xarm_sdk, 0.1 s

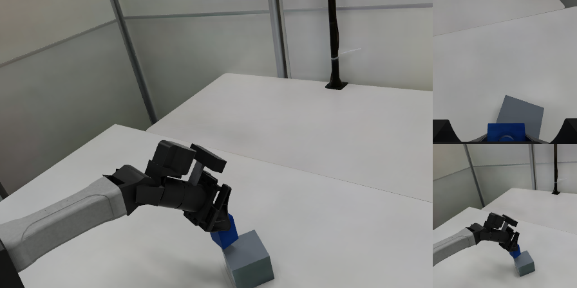R 515 -91 170, 69 -18 -70, -25 -97 0, 42. Camera 114 -577 759, 58 62 -53, 61 -76 -22
arm.set_servo_cartesian([515.4, -91.5, 170.4, -179.9, -45.5, -14.3])
arm.set_gripper_position(477)

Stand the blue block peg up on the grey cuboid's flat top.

arm.set_servo_cartesian([518.9, -106.8, 171.4, -180.6, -44.5, -12.2])
arm.set_gripper_position(354)
